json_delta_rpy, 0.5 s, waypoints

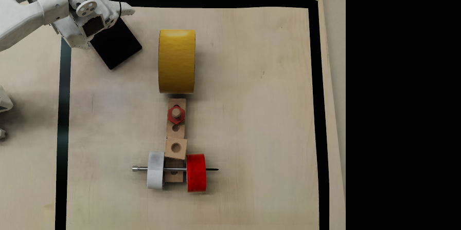R 166 113 34, -6 -6 -100, -79 -60 9, 75. Camera 286 -73 549, -1 14 -99, 100 1 -1

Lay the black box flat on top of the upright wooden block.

{"arm": {"position": {"x": -4.9, "y": 3.5, "z": -17.9}, "rotation": {"roll": -2.4, "pitch": 2.6, "yaw": -1.7}}}
